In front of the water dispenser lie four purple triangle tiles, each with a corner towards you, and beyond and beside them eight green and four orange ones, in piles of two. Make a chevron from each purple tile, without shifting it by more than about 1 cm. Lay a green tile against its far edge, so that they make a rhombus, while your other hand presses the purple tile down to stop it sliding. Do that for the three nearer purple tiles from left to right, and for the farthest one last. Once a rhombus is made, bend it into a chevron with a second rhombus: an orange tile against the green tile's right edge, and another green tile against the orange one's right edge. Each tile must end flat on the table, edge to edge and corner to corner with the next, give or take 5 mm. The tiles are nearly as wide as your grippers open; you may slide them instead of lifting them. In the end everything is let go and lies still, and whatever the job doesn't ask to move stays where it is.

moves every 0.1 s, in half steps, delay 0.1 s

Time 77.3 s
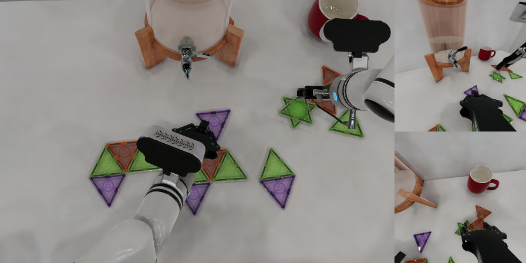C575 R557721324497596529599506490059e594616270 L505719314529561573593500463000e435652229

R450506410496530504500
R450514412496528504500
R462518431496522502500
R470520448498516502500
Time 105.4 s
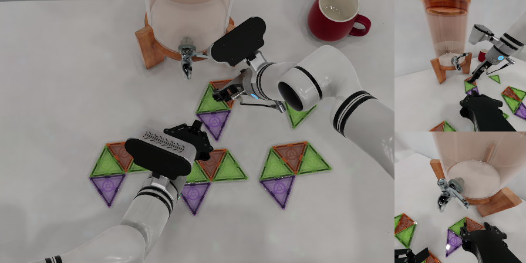C575 R517728337475591532580500560062e566627272 L501713312530561574593501462000e429645237

R502480500496500496500
R498472504496500496500
R520470498496508498500
R543472490496514498500
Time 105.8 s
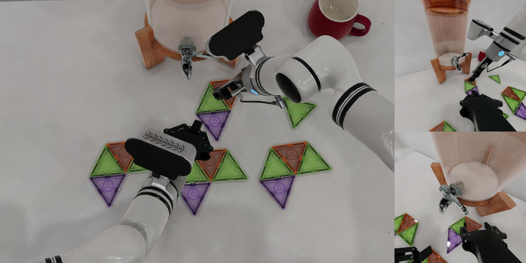C575 R517724336478593530582501558062e569624273 L501713312530561574593501462000e429645237

R587482483494522495500
R608488477492530495500
R620504474491530493500
R618514474491530493500
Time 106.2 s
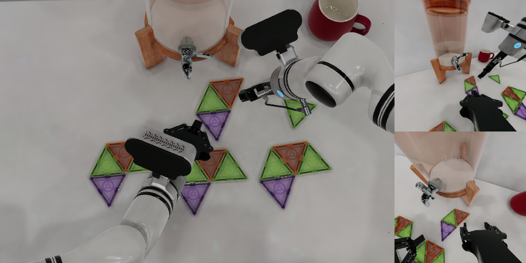C575 R536722331486595528591501541062e580620273 L501713312530561574593501462000e429645237

R593524478494526495500
R567528484496520496500
R529518492498510498500
R510506499
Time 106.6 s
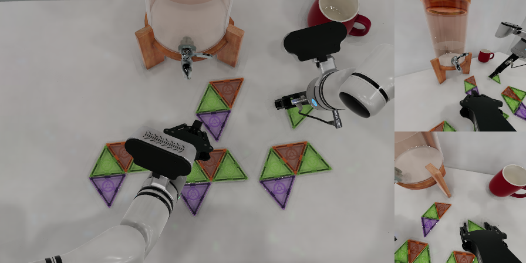C575 R551727328493596526596500527062e587620271 L501713312530561574593501462000e429645237

hold
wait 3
R500508500
R500516500504500502500
R502518498
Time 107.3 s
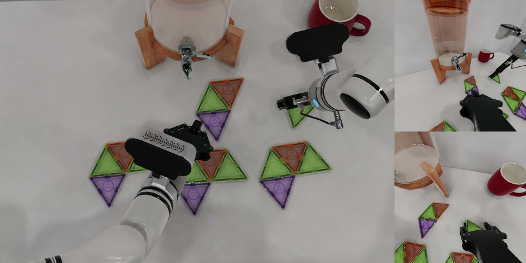C575 R550728329493596528596500526062e587621271 L501713312530561574593501462000e429645237

R507514491
R509510493
R509506493
R507502491496500498500
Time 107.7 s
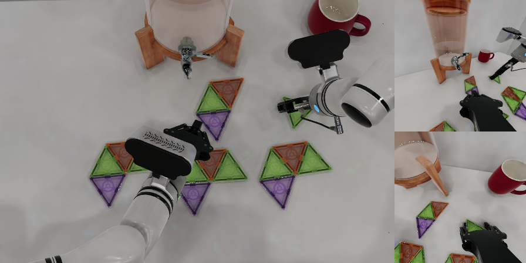C575 R551730327492596528596500526062e588622270 L501713312530561574593501462000e429645237

R507500487
R505500488494500499500
R505500492
hold
